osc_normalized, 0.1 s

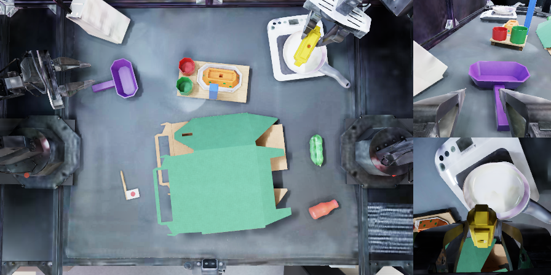R 278 -251 134, -21 27 -94, -41 -90 -17, 35. L 213 329 56, 27 -91 -31, -96 -29 2, 39. Camera 2 4 852, 4 1 -100, 0 -100 -1

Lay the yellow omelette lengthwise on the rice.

[-0.015, 0.019, 0.018, 0.007, -0.072, 0.022, 0.23, 0.043, -0.061, 0.047, -0.011, -0.005, -0.002, -0.66]
